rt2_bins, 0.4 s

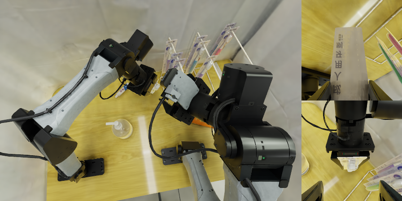R 181 -157 352, 64 50 -59, 73 -63 26, 60. L 263 -117 196, -10 -42 -90, 75 -63 21, 40. Camera 39 -88 723, 32 -4 -95, -14 -99 -1

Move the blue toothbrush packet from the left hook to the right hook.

0 144 143 119 127 135 131 95 128 128 128 128 128 128 159
